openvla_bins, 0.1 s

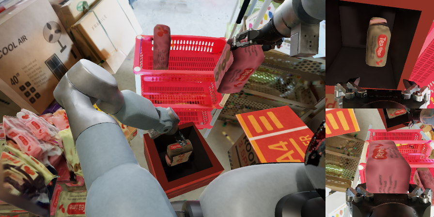R 253 -179 600, -9 4 99, -100 -1 -9, 89. L 101 142 1011, 37 33 87, -40 -79 47, 96. Camera 1227, 6 -58 -81

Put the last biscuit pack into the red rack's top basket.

128 128 128 128 128 128 121 129 130 131 127 129 130 235
